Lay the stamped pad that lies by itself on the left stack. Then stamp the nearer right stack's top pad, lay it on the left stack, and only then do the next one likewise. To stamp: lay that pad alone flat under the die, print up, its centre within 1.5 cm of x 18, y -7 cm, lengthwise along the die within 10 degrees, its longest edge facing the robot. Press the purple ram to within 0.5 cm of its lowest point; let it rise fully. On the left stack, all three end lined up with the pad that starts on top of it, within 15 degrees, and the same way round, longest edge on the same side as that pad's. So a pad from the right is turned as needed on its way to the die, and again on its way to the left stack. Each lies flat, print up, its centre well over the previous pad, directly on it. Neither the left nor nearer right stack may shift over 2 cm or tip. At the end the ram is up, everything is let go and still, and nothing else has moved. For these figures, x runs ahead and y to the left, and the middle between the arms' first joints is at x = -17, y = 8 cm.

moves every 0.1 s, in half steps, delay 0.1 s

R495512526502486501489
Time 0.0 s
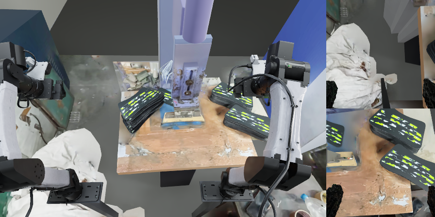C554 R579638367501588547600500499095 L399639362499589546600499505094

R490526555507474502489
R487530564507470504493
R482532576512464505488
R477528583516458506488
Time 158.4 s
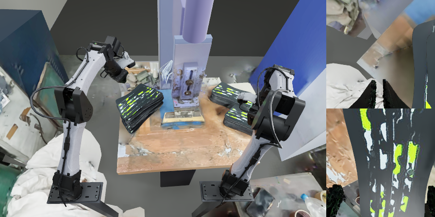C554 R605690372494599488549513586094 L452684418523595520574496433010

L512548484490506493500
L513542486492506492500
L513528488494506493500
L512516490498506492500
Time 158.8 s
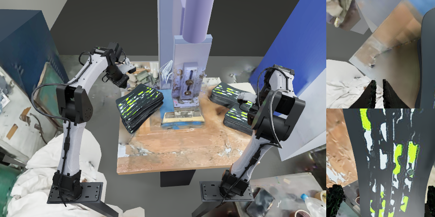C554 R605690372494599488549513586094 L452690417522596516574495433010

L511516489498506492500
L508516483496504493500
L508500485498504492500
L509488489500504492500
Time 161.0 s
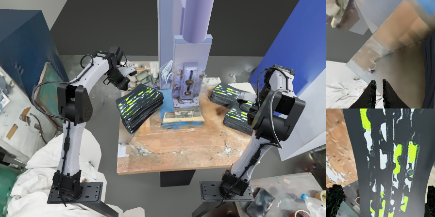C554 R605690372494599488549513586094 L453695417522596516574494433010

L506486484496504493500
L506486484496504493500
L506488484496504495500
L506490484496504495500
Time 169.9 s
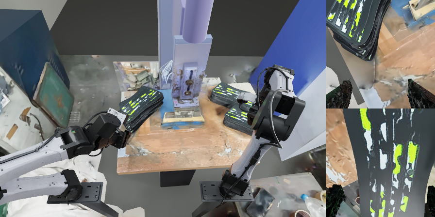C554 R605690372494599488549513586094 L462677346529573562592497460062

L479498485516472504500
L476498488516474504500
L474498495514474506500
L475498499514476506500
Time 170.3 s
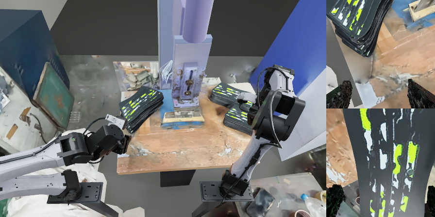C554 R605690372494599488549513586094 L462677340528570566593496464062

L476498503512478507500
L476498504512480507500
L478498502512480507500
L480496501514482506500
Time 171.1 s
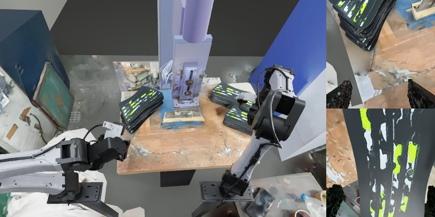C554 R605690372494599488549513586094 L461677336524568569596496471062

L484496517511490509500
L484496517511490509500
L484496517511490509500
L484496517511490509500
L484496517511492509500
L484496517511492509500
L484498517511492511500
L484498517511492511500
L484498517511492511500
L486498516511492511500
L486498516511492511500
L486498516511492511500
L486498516511492511500
L486498516511492511500
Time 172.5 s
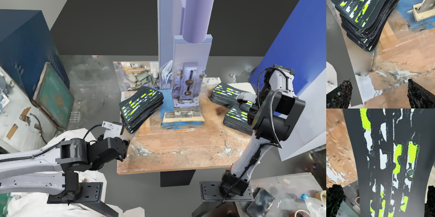C554 R605690372494599488549513586094 L461677336524568570596495472062

L487500514509492510500
L489500511507494509500
L491500507504496505500
L495500505
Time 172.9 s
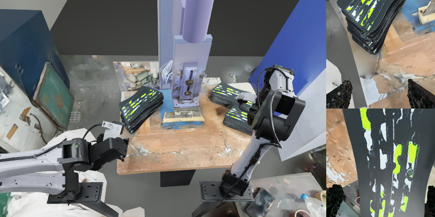C554 R605690372494599488549513586094 L460676338520566572597499474062

L495500504
L497500503
L497500503
L497500503
R498504501 L497500503
R495504504 L497500503
R491506505502500499500 L497500503
R489508505
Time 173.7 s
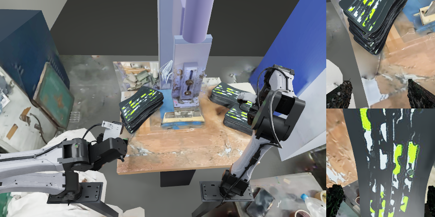C554 R604690372495599488548513587094 L459677338519566573597500475062

R493512504
R497514503
R499514502
R499516502
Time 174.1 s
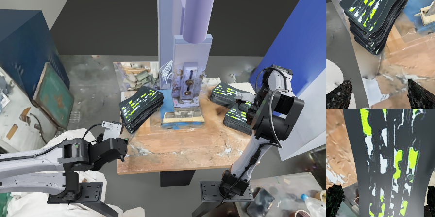C554 R604691373495599488548513587094 L459677338519566573597501475062

R498516501
R498516501
R498516501
R499516502
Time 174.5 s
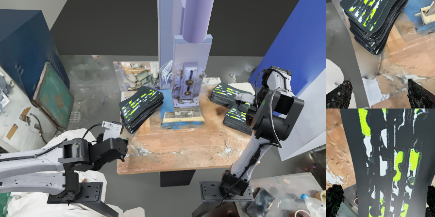C554 R604692372495599488548513587094 L459677338518566573597501475062

R499518502
R499518502
R499518502
R499518502
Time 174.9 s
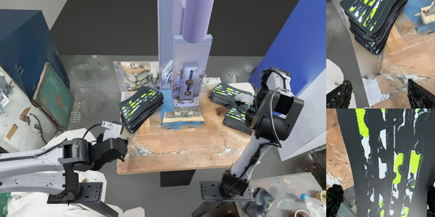C554 R604693372495599488548513587094 L459677338518566573597501475062

R499518502
R499522502
R500500500500500500500
hold
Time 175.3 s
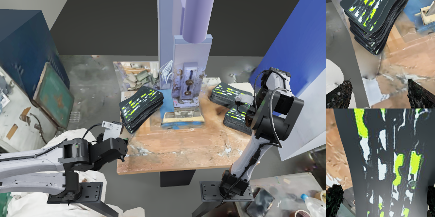C554 R604693373495599489548512587094 L459677338518566573597501475062

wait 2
R500492500
R500484500
R504484507
R507486517
R510492520498502501500
R509502516497504503500
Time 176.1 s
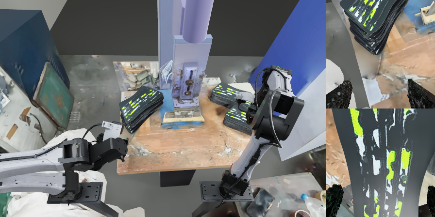C554 R605690376497600492548509587094 L459677338518566573597501475062

R505510509493504504500
R500514500493504504500
R499516498495504504500
R499518496495504504500
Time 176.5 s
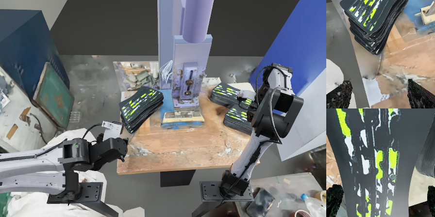C554 R606691377496600491548510587094 L459677338518566573597501475062

R499522496495504504500
R499524496495504504500
R499528496495504504500
R499528496495504504500
R499526496495504504500
R499526496497504503500
R499524496497504503500
R499524496497504503500
R500522500
R500522500
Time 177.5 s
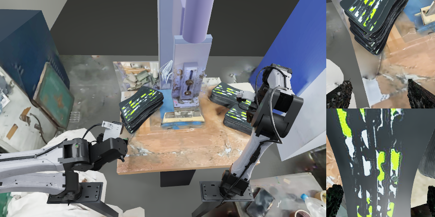C554 R606692377496599490548511587094 L459677338518566573597501475062

R500520500
R499520498
R499520498
R500520500
R500520500
R499520498
R499520498
R500520500
R500522500
R499520498
R499520498
R500520500
R500520500
R499520498
R499520498
R499520498
R500520500
R500520500
R500518500
R500518500
R499518498
R499518498
R499516498
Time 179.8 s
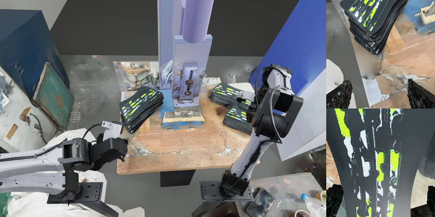C554 R606692377496599490548511587094 L459677338519566573597501475062

R500516500
R500516500
R500516500
R500514500
R500516500
R499514498
R499512498
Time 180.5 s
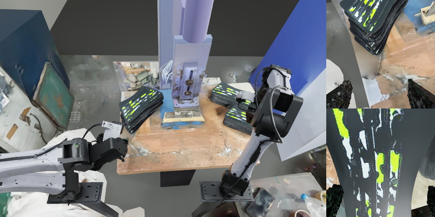C554 R606693377496599490548511587094 L459677338519566573597501475062

R499510498
R498508501
R498508501
R500508500
R500508500
R500508500
R500508500
R500508500
R498508501
R498506501
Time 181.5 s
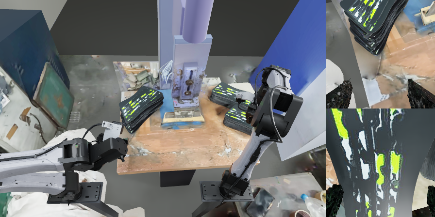C554 R606694377495599489548512587094 L459677338519566573597501475062

R498504501
hold
hold
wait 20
R500500500500500500489
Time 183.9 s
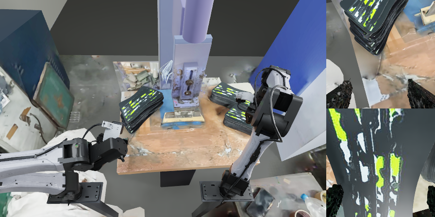C554 R605694377495599489549512586094 L459677338519566573597501475062

R500500500500500500489
R500500500500500500493
hold
hold
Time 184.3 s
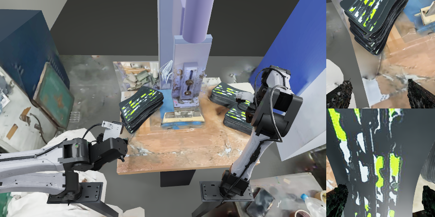C554 R605694377495599489549512586083 L459677338519566573597501475062

hold
R500500500500500500487
R500500500500500500488
R499500498500500500493
hold
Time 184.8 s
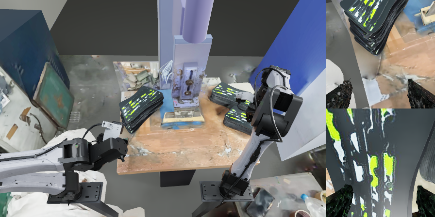C554 R605694377495599490549512587071 L459677338519566573597501475062

hold
hold
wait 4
R499498498498500501481
R499498498498500501481
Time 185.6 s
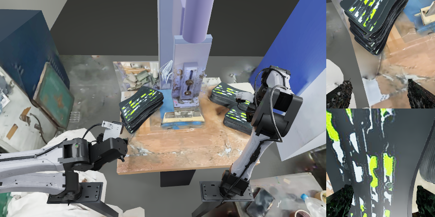C554 R605695377495599490549511587067 L459677338519566573597501475062

R499498496498500501490
R497498497
R499498496
R499498496
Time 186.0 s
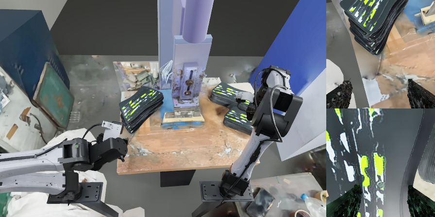C554 R606695377495599490549511587053 L459676338519566573597501475062

R499498496498500501480
R499498496498500501480
R499498496498500501490
R499498496
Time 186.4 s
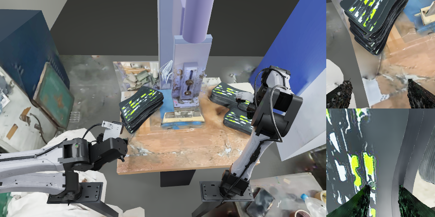C554 R605695377495599490549511587034 L459676338519566573597501475062

R499498496
R499496498
R499496498498500501481
R499496498498500501481
